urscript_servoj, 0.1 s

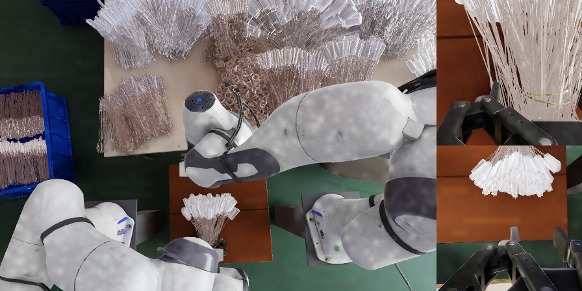R joints 26 16 35 -138 13 142 50, 172 46 67, -32 2 -95, 2 100 2, 44. L joints -107 64 -10 -119 76 130 -8, -77 48 -232, 67 -3 -74, -4 -100 0, 81. Camera 71 4 950, 19 -1 -98, -4 -100 0
servoj([0.4562, 0.2750, 0.6097, -2.4058, 0.2244, 2.4807, 0.8679]) # right
rq_move(128) # right
servoj([-1.8695, 1.1177, -0.1820, -2.0717, 1.3236, 2.2639, -0.1447]) # left
rq_move(20) # left

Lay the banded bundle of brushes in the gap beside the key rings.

servoj([0.5221, 0.3387, 0.5808, -2.4443, 0.1473, 2.5941, 0.9359]) # right
rq_move(126) # right
servoj([-1.8639, 1.1150, -0.1825, -2.0821, 1.3231, 2.2699, -0.1494]) # left
rq_move(131) # left
